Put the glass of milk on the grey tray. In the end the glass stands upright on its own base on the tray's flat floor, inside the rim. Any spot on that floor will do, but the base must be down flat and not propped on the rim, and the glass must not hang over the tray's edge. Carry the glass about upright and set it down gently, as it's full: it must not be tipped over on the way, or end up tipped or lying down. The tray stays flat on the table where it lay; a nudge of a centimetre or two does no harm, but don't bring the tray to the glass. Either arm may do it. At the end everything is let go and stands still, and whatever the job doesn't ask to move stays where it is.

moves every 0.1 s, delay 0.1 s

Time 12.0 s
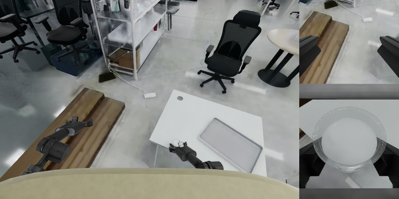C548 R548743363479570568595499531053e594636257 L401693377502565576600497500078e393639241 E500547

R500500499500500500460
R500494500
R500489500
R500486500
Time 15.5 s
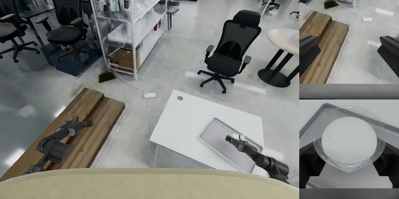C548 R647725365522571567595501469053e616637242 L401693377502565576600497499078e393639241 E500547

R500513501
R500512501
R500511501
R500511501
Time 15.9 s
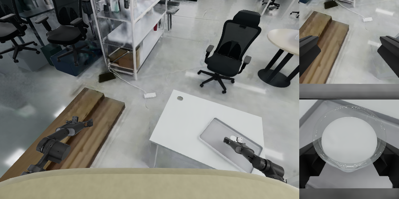C548 R646732365521571567595501469053e617636245 L401693377502565576600497499078e393639241 E500547

R500506501
R500504501
R500507500
R501507500
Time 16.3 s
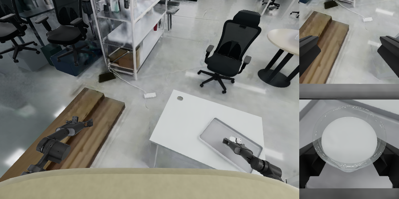C548 R646734365521571567595501469053e618636247 L401693377502565576600497499078e393639241 E500547

R500506501
R500506501
R500505501
R500504501
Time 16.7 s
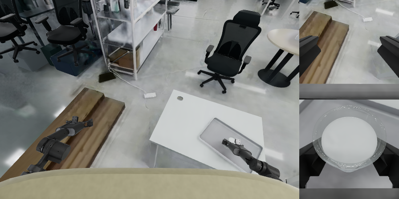C548 R646738365521571567595500469053e620635250 L401693377502565576600497499078e393639241 E500547

R500504501
R501504500
R500503500
R500503501
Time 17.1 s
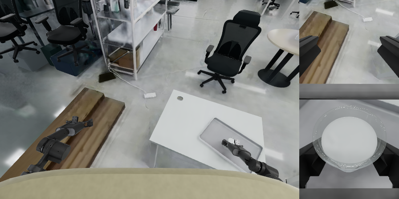C548 R646740365521571567595500469053e622634252 L401693377502565576600497499078e393639241 E500547

R500503501
R501503500
R501504500
R500503501
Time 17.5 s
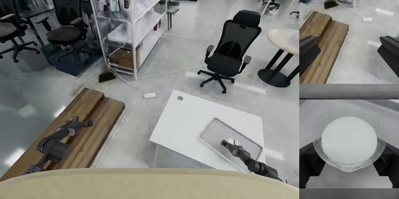C548 R647741365522571567595500469053e623633254 L401693377502565576600497499078e393639241 E500547

R500503501
R500504500
R501503500
R500501501
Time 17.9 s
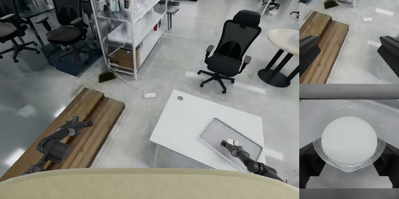C548 R646742365522571567595500469053e624632256 L401693377502565576600497499078e393639241 E500547

hold
hold
hold
hold
R501500500499500500526
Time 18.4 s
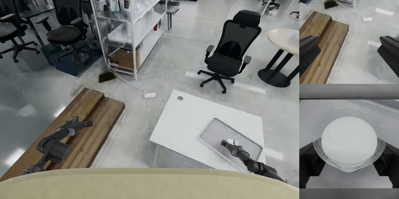C548 R647742366522571567595500469053e624632257 L401693377502565576600497499078e393639241 E500547

R500501500499500500526
R500501499500500500524
R500499500500500500510
hold
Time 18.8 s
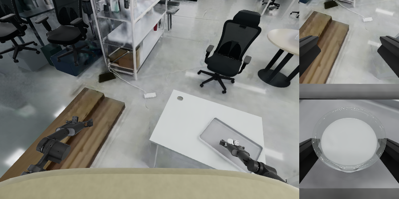C548 R647742366522571567595500469077e624632257 L401693377502565576600497499078e393639241 E500547

hold
hold
hold
R499496496
R498491493
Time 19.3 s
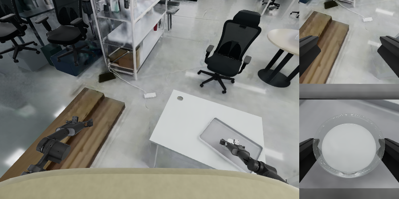C548 R647740367522570568595500469078e623633254 L401693377502565576600497499078e393639241 E500547

R497492489
R497492488
R497491489
R498491489
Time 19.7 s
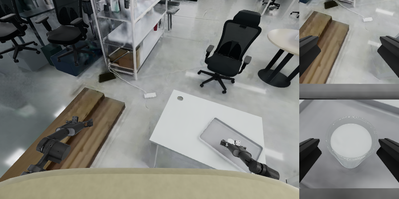C548 R645736363521570568595501469078e618636246 L401693377502565576600497499078e393639241 E500547

R497491489
R499495493
R499495494
R498491492
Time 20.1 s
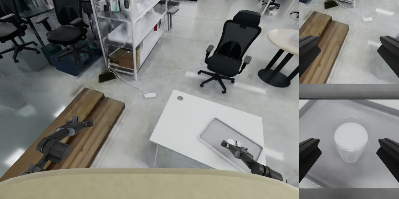C548 R644733360521570568595500469078e615637240 L401693377502565576600497499078e393639241 E500547

R497491489
R497491489
R498491490
R498491490
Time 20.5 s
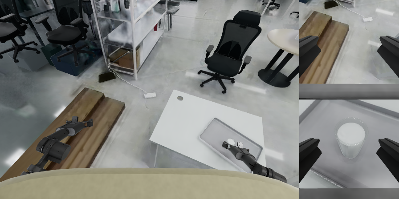C548 R643729356521570568595500470078e613638234 L401693377502565576600497499078e393639241 E500547

R497491490
R499495493
R500499497
hold
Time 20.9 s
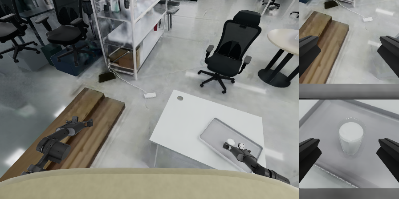C548 R642726353521570568595500470078e611638230 L401693377502565576600497499078e393639241 E500547

hold
hold
hold
hold
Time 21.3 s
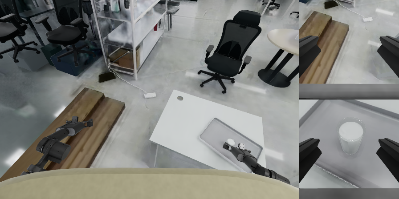C548 R642726353521571568595500470078e611638230 L401693377502565576600497499078e393639241 E500547

hold
hold
hold
hold
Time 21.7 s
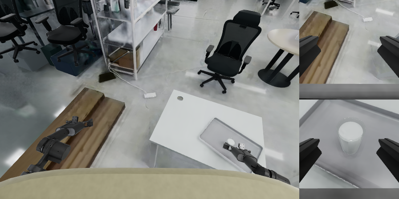C548 R642726353521571568595500470078e611638230 L401693377502565576600497499078e393639241 E500547

hold
hold
hold
hold
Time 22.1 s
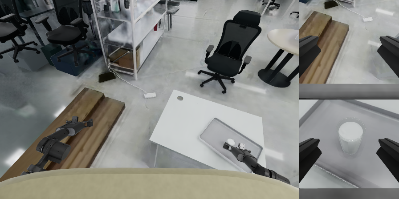C548 R642726353521571568595500470078e611638230 L401693377502565576600497499078e393639241 E500547

done
